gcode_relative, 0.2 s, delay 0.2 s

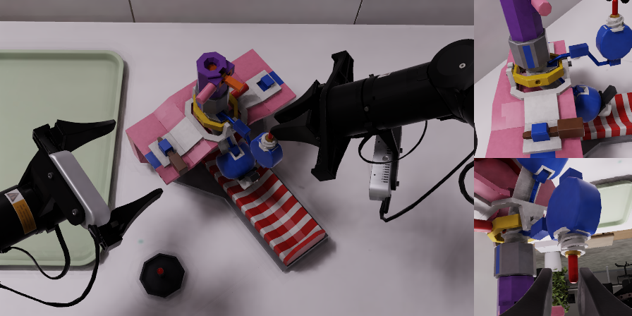R 325 -46 213, 10 78 -61, -98 19 8, 15. L 283 137 197, 60 -74 -31, -80 -59 -15, 98. Camera -28 -8 864, 43 2 -90, 2 -100 -1

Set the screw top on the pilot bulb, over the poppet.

T1 G91 G1 X-0.2 Y0.0 Z-0.4 A0.0 B0.0 C0.0 S15.1
T2 G91 G1 X0.0 Y0.0 Z0.0 A0.0 B0.0 C0.0 S99.5
